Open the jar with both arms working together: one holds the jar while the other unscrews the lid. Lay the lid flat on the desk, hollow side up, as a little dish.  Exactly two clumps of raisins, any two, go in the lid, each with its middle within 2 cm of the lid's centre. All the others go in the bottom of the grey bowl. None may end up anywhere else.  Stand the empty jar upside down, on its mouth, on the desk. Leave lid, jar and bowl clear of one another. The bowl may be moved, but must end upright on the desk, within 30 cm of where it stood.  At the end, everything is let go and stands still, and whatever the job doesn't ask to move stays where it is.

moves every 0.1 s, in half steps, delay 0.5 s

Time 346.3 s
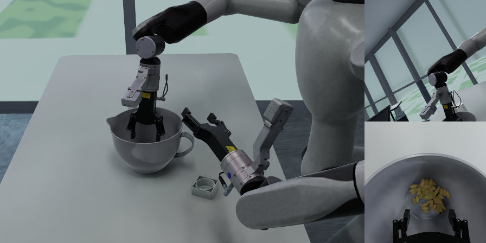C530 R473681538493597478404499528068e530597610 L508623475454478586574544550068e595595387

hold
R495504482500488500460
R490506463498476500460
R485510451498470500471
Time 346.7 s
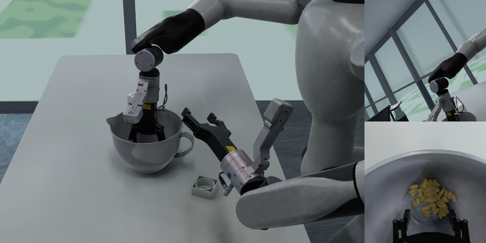C530 R473687539495598482403500526068e528599606 L508623475454478586574544550068e595595387

R483514451498468500490
R490520469500480500500
R497524492
R502524500
R502520500
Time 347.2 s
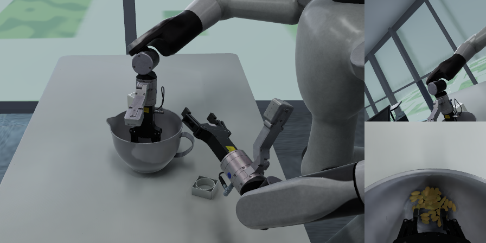C530 R472689533498598480401500512030e526599600 L508623475454478586574544550068e595595387

R502512500
R502506500
hold
hold
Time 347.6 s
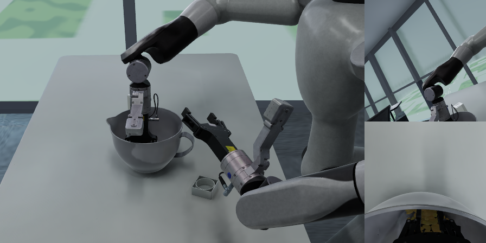C530 R470692529499598480400500503029e524599594 L508623475454478586574544550068e595595387

R500502500500500500495
R500502500500500500495
R500502500500500500495
R500500500500500500495
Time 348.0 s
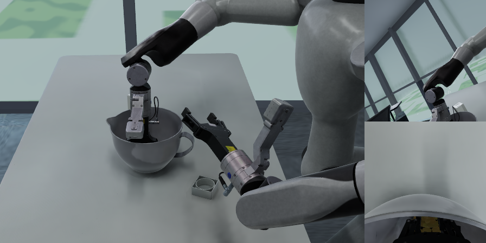C530 R470694529500598480400500503029e524601594 L508623475454478586574544550068e595595387

R500500500500500500495
R500500500500500500495
R500500500500500500495
R500500500500500500495
R500500500500500500495
